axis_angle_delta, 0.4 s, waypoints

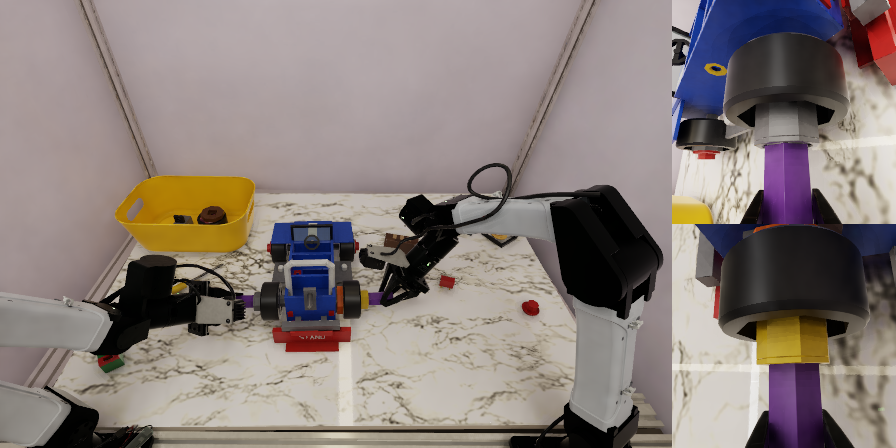R 283 -111 63, -24 60 -76, 96 3 -28, 26. L 267 206 61, 52 -68 -51, -72 -3 -69, 27. Camera -161 -1 647, 76 0 -65, 0 -100 1

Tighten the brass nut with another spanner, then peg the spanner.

right position: 0.0 -0.4 -0.1; rotation: 0.12 0.98 -0.16 9.3; gripper: 0.0
left position: 0.7 -0.3 0.1; rotation: 0.07 -1.00 0.05 9.3; gripper: 0.0
